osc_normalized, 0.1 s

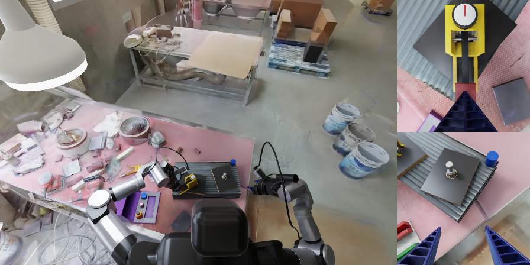R 398 -294 250, 52 39 -76, 60 -80 0, 62. L 424 134 176, 22 -34 -92, -84 -54 0, 0. Camera -73 43 1234, 66 -3 -75, -2 -100 2

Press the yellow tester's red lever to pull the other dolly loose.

[0.000, 0.000, 0.000, 0.000, 0.000, 0.000, -0.21, -0.001, 0.001, -0.033, 0.000, 0.000, 0.000, 1.00]
